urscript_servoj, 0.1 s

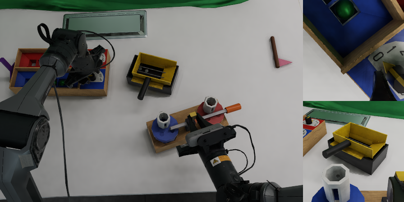R joints 75 84 -22 75 -61 -33, 233 -77 151, 91 27 -32, 29 -96 0, 15. L joints -10 114 -88 1 60 -61, 416 210 77, 14 0 -99, 73 -67 10, 36. Camera -13 15 858, 39 2 -92, -4 -100 -4
servoj([1.3073, 1.4600, -0.3889, 1.3157, -1.0579, -0.5840]) # right
rq_move(216) # right
servoj([-0.1792, 1.9918, -1.5341, 0.0202, 1.0455, -1.0687]) # left
rq_move(163) # left

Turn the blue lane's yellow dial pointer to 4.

servoj([1.3038, 1.5143, -0.3740, 1.2728, -1.0819, -0.5151]) # right
rq_move(255) # right
servoj([-0.1790, 1.9973, -1.5256, 0.0210, 1.0286, -1.0717]) # left
